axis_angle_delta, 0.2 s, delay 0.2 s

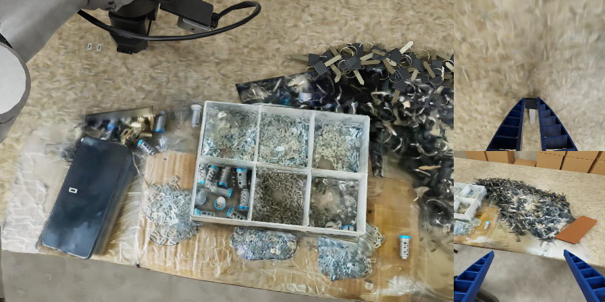R 242 -412 188, 75 31 -59, 40 -91 3, 102. L 510 290 13, 0 0 -100, -98 -22 0, 17. Camera 146 59 875, 27 5 -96, 34 -94 5

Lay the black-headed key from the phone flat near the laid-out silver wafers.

left position: 0.1 0.1 0.0; gripper: 3.2
